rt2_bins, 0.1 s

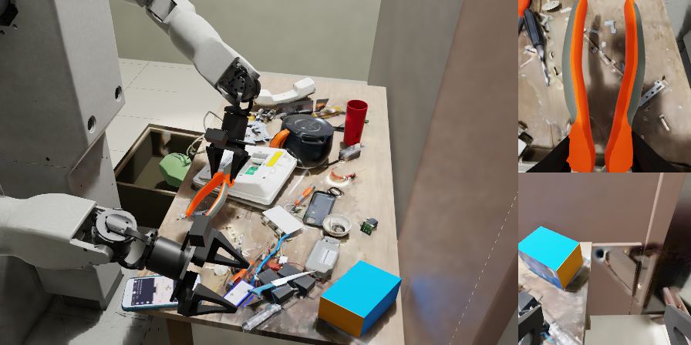R 448 -247 164, 94 1 -34, 0 -100 -2, 89. L 337 104 102, -11 -56 -82, -98 20 0, 41. Camera 565 -738 777, -13 78 -61, 98 18 2

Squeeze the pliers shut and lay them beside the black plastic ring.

0 128 128 128 128 128 128 2 139 133 128 128 129 130 254
